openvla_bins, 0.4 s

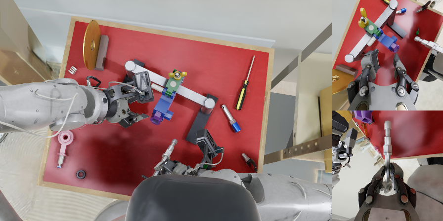R -15 144 1080, -59 -14 80, 49 72 49, 13. L -62 -7 1121, 63 1 78, 23 95 -21, 38. Camera 1255, 0 -17 -99

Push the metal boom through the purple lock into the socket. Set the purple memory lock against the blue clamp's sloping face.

128 128 128 128 128 128 0 122 122 148 141 154 174 81
